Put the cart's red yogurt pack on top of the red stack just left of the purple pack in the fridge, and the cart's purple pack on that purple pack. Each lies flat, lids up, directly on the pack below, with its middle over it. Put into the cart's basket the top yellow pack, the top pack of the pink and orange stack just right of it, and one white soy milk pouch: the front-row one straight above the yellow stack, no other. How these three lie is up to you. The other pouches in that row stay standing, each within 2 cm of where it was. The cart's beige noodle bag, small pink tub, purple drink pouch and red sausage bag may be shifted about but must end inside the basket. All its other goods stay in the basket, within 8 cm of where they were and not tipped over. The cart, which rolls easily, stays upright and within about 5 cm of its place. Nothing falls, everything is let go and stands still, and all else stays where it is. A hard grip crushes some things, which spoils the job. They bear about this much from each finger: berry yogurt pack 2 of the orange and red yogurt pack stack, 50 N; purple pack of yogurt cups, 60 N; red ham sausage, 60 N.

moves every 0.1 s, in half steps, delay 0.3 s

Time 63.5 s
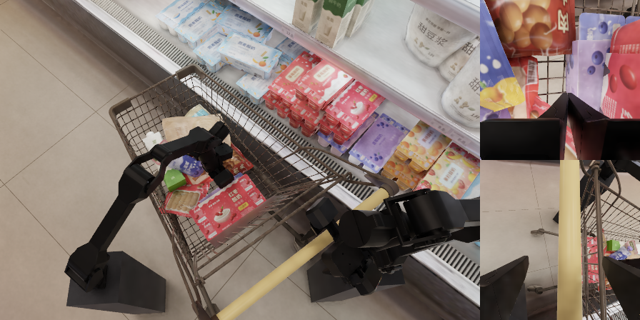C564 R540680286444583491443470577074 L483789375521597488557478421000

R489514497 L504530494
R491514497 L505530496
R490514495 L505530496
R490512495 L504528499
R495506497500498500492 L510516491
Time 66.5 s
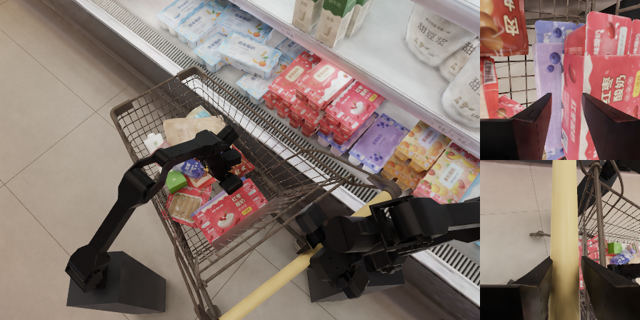C564 R536685285444582491444471577024 L493779363528593478555465424030

L504484494497500499540
L501494497499498498540
L500500500500498500532
L500500500500500500510
hold
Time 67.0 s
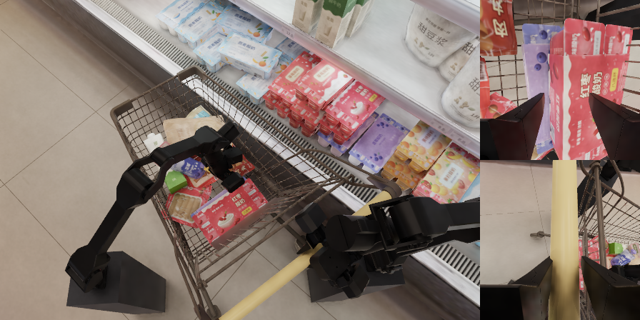C564 R536686285444582490444471577024 L494774361530592474554461425055

hold
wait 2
L504510494
L509520489
L512524485
L510524486
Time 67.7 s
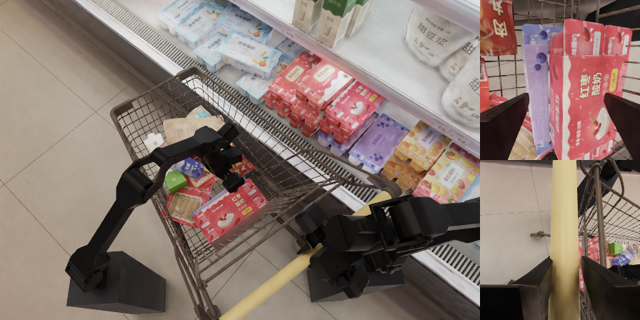C564 R536686285444582490444471577024 L494774361531592474554461426075

L509522489
L507520489
L507518489
L507516489
L506512494
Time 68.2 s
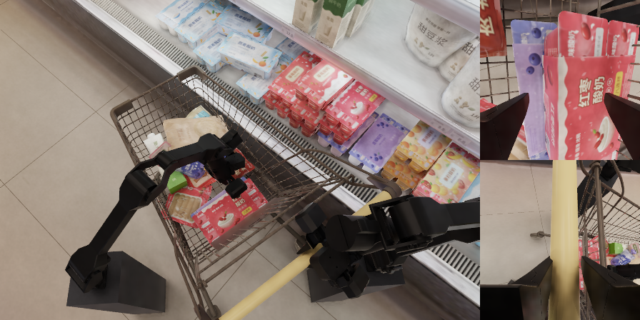C564 R536686285444582490444471577024 L497779358531592474554461426075

L504512494
L504512494
L504512494
L503510495
L503508495
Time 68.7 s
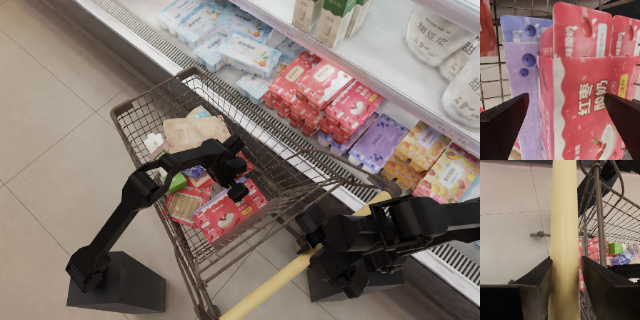C564 R536686285444582490444471577024 L498783356531592475554461426075

L503508495
L503508497
L504510494
L504512494
L501510496
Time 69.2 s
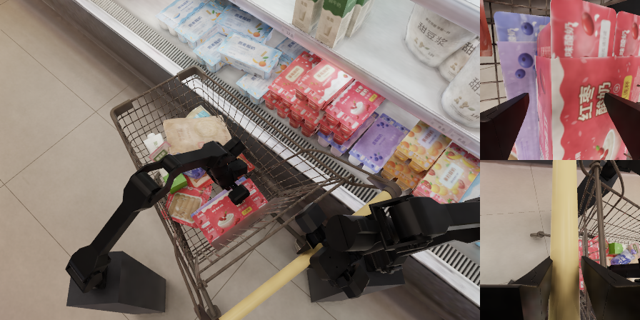C564 R536686285444582490444471577024 L499785355531592475554461426075

L502508493
L504508488
L506508487
L506508487
L504508486
